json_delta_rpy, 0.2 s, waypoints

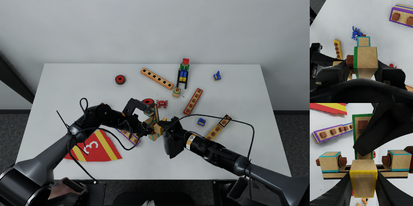R 227 -20 171, 52 71 -46, 53 15 83, 31. L 227 43 164, 7 -60 -80, 57 68 -46, 43. Camera -4 14 884, 42 -1 -91, 1 -100 1

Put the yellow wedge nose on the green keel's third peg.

{"right": {"position": {"x": -0.1, "y": 0.2, "z": -0.2}, "rotation": {"roll": -0.6, "pitch": 0.1, "yaw": 0.1}, "grip": 0.16}, "left": {"position": {"x": -1.9, "y": -1.6, "z": -1.5}, "rotation": {"roll": 0.3, "pitch": 0.7, "yaw": 0.0}, "grip": 0.28}}
